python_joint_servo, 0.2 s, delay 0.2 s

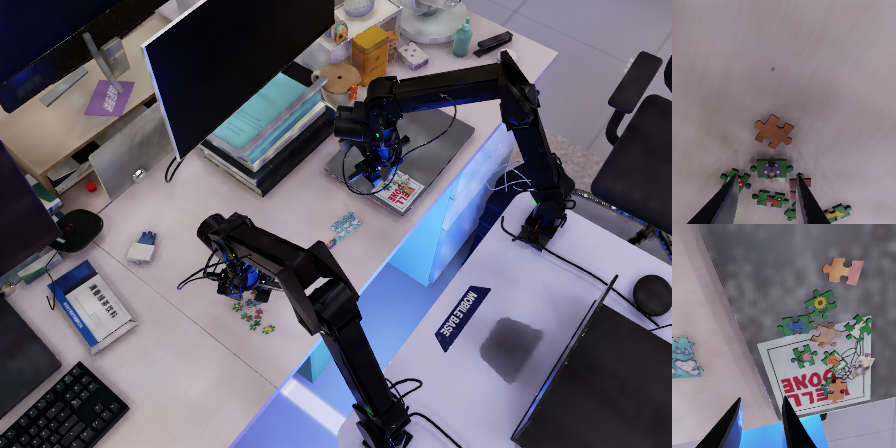R joints 27 115 94 -70 -1 41, 330 -126 75, -5 -2 -100, -23 -97 3, 22. L joints -8 118 87 -57 -1 55, 384 248 24, 0 1 -100, -89 -45 0, 34. Camera -120 610 1219, 33 -43 -84, -79 -61 0
right.servo_j([0.463, 2.015, 1.635, -1.217, -0.010, 0.713])
right.gripper.move(0.022)
left.servo_j([-0.144, 2.051, 1.513, -0.987, -0.024, 0.955])
left.gripper.move(0.034)

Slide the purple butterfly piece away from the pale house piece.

right.servo_j([0.391, 1.912, 1.488, -1.139, -0.039, 1.534])
left.servo_j([-0.144, 2.051, 1.512, -0.987, -0.025, 0.955])
left.gripper.move(0.035)
